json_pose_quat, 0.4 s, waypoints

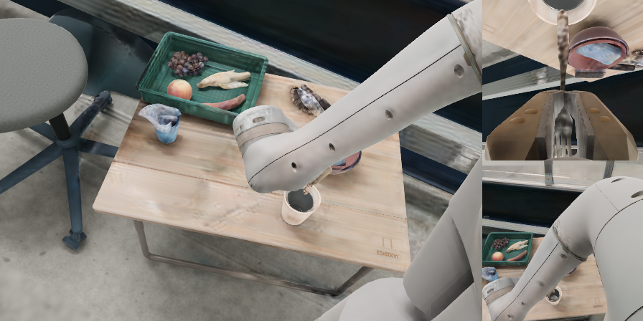R 405 6 221, 49 -50 -71, 72 69 1, 10. Camera -64 182 859, 57 -1 -82, 16 -98 12
{"arm": {"position": [0.405, 0.006, 0.221], "rotation": [0.352, 0.365, 0.850, -0.146], "gripper": 0.010}}

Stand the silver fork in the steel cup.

{"arm": {"position": [0.402, 0.007, 0.176], "rotation": [0.351, 0.363, 0.850, -0.150], "gripper": 0.000}}
